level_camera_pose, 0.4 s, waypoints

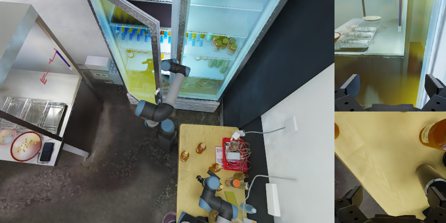R 271 1456 1, -3 100 -3, 76 0 -65, 85. L -214 1302 925, -96 29 6, 6 0 100, 85. Camera 1695, 0 93 37, 100 0 0
R568864250497600497576500435085 L446826481404529506506500600085

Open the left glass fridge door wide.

L439826472411545500500500600085
